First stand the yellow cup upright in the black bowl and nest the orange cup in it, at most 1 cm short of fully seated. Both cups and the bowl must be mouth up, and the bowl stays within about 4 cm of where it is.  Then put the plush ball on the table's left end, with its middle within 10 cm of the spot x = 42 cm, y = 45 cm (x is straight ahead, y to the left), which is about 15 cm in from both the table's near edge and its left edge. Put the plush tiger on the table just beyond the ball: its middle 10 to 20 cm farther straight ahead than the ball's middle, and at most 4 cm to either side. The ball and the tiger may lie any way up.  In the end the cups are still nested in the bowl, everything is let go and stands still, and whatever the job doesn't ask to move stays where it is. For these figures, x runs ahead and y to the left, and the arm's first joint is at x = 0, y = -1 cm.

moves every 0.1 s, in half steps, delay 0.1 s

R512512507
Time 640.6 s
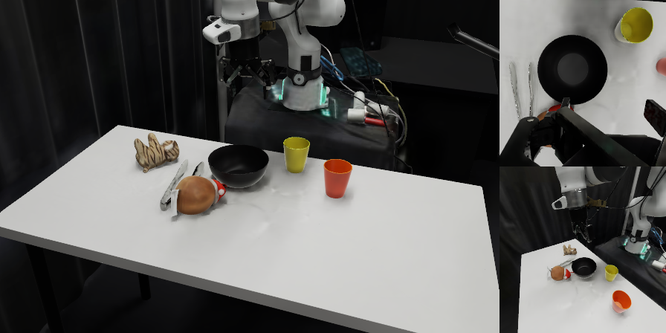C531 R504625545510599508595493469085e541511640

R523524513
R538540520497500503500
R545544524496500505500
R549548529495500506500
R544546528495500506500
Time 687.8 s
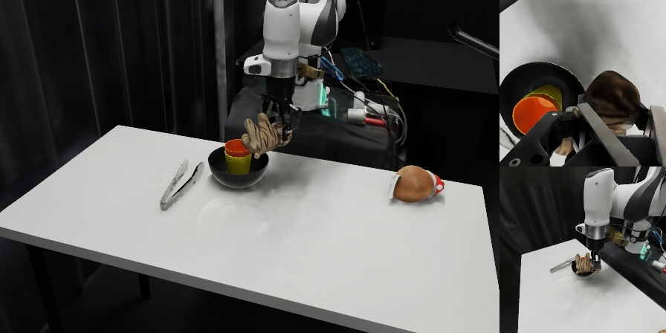C531 R526649538500600500563500422054e544513632

R564502472
R564502472
R562502471
R562502468
R564502469
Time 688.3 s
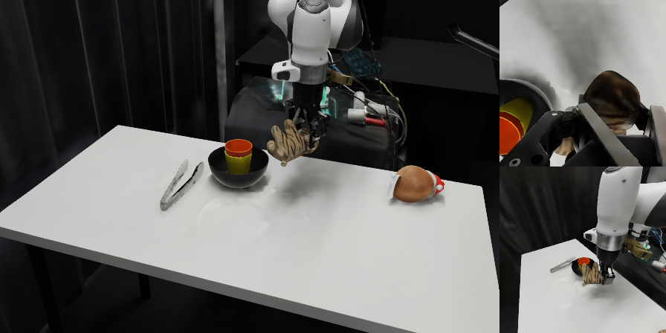C531 R543650531500600500563500422054e548515626

R562502471
R562502471
R564500469
R564502469
R562502471
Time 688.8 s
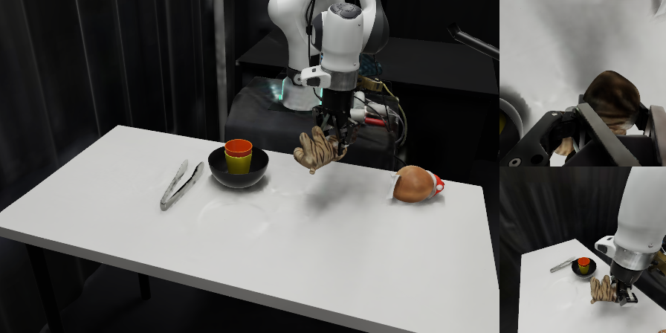C531 R560651523500600500563500422054e552518620

R562502471
R564500469
R564500469
R561502469
R562502471
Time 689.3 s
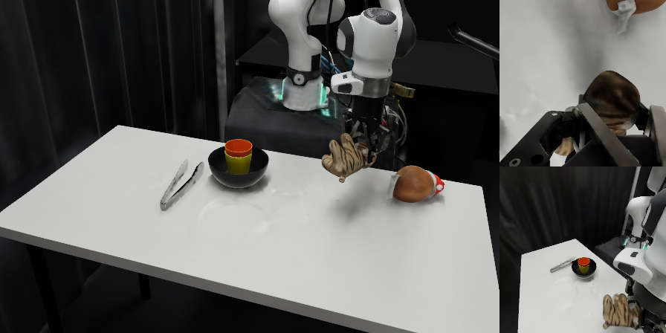C531 R576651515500600500563500422054e557522613

R564502469
R564500469
R561500469
R561500469
R561502469
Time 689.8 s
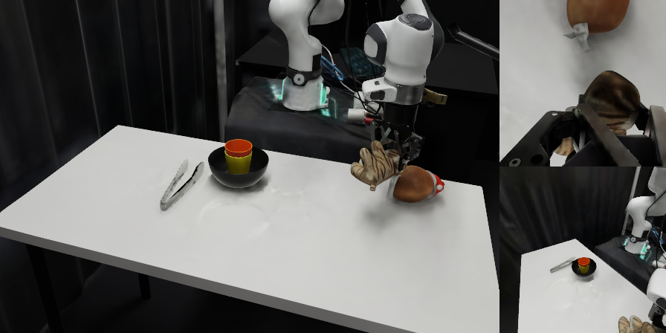C531 R593652507501600500563499422054e564528607

R562502468
R558516470
R554530472
R547538474
R536546478
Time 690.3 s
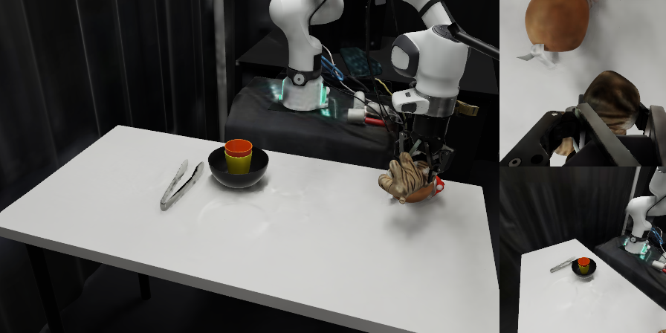C531 R610660500501600500563500422053e570538599

R527552483
R513552490
R509542492
R504530495
R504532495
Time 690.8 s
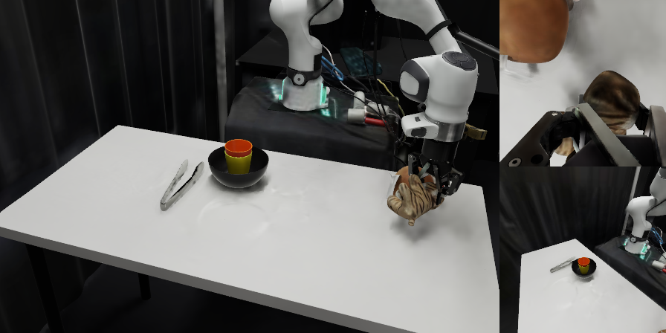C531 R613671498500600500563500422053e574546593

R504536495
R503532497
R501524498
R500514497
R500512497
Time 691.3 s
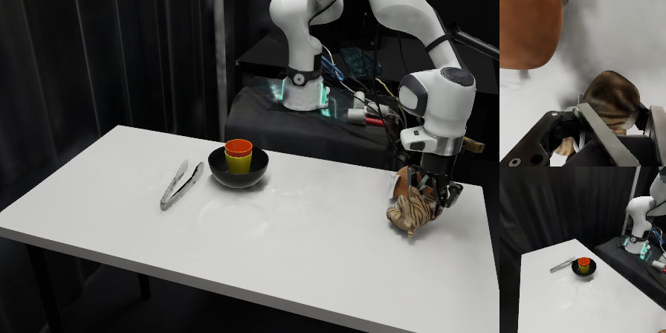C531 R613679498500600500563500422053e575550591

R500512497
R500512497
R500512497
R500508497
R498508499
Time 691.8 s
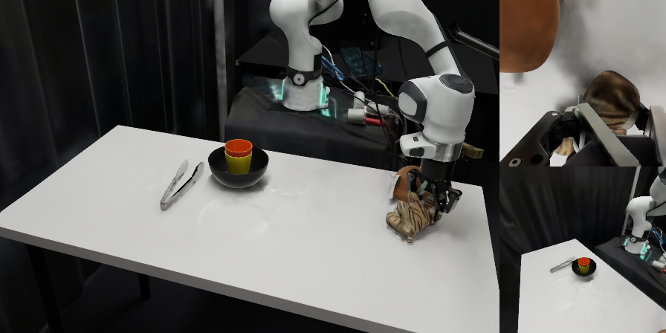C531 R614682498500600500563500422053e575552590

R498504499499500502532
R498500499499500502532
R498498499500500500532
R498498499500500500524
R498498499500500500514
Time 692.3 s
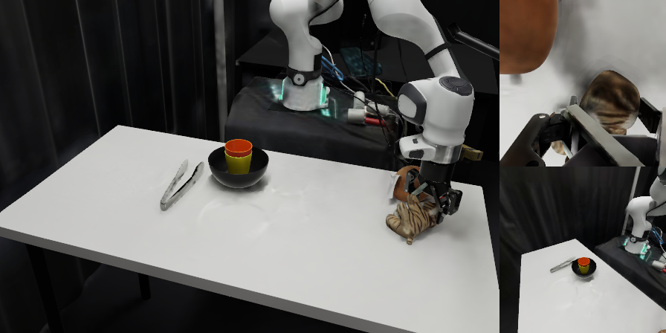C531 R613683498500600500562500422083e575552590

R500498500500500500505
hold
hold
R500486500
R500472500
R499448502
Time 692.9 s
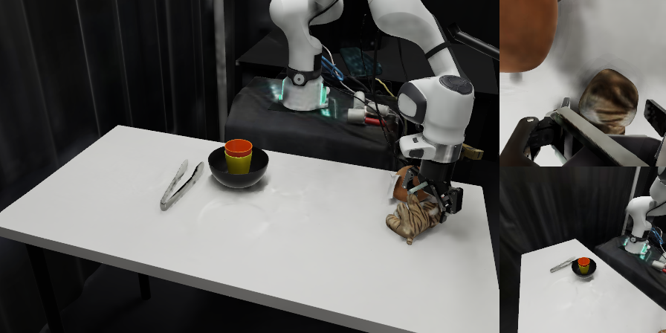C531 R613679497500600500562500422085e575549591

R499438504
R500428503
R499424502
R499440502
R497456503
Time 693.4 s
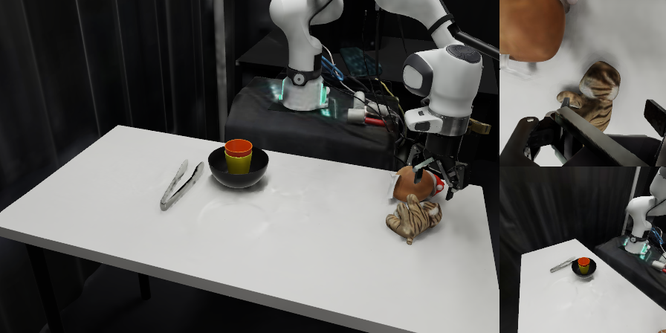C531 R613661498500600500562500422085e573542596

R499478502
R500482500
R500490500
hold
hold
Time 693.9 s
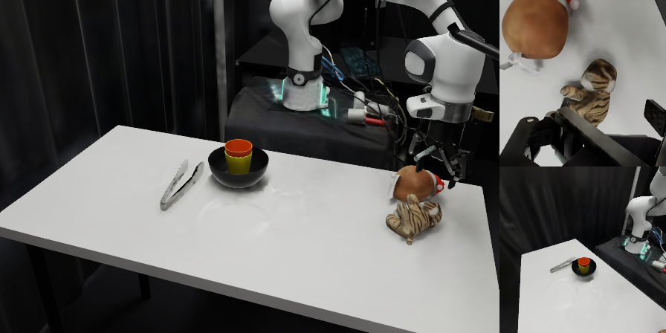C531 R613658498500600500562500422085e572540597

hold
hold
hold
hold
hold
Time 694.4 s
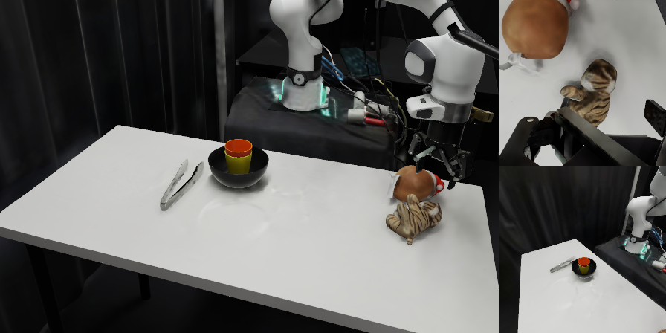C531 R613658498500600500562500422085e572540597

hold
hold
hold
hold
hold
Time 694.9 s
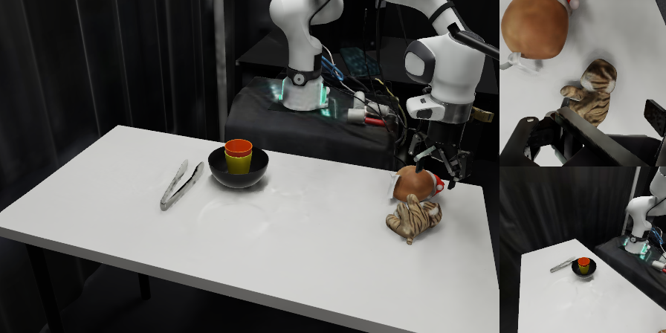C531 R613658498500600500562500422085e572540597

hold
hold
hold
hold
hold
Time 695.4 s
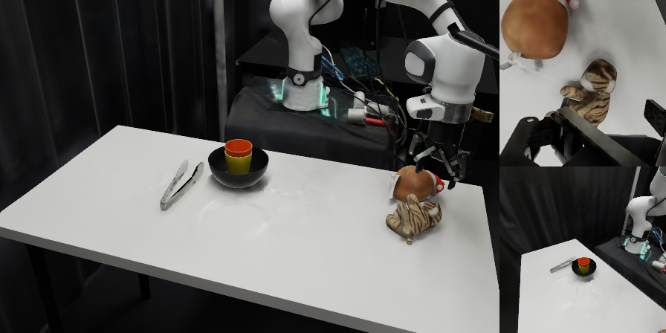C531 R613658498500600500562500422085e572540597

done
